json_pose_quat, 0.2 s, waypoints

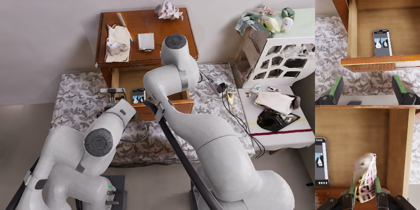R 413 -87 431, 17 0 -98, 9 -100 2, 36. L 262 130 480, 65 4 -76, 5 -100 -1, 90. Camera -104 -31 1187, 48 1 -87, -1 -100 -1
{"right": {"position": [0.413, -0.087, 0.431], "rotation": [0.004, 0.995, 0.046, 0.087], "gripper": 0.036}, "left": {"position": [0.262, 0.130, 0.480], "rotation": [0.016, -0.937, -0.022, -0.347], "gripper": 0.090}}

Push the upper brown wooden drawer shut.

{"right": {"position": [0.415, -0.083, 0.368], "rotation": [-0.004, 0.996, 0.035, 0.087], "gripper": 0.000}, "left": {"position": [0.259, 0.132, 0.477], "rotation": [0.013, -0.938, -0.034, -0.344], "gripper": 0.091}}
